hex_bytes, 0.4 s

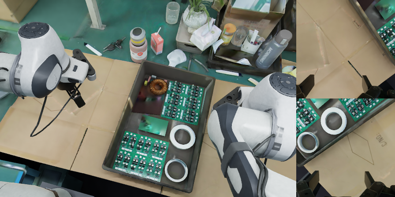R 277 731 227, 0 100 0, 79 0 61, 85. L -271 732 385, 0 100 0, 59 0 -81, 88. Camera 974, 0 89 46, 100 0 0

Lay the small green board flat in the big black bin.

done
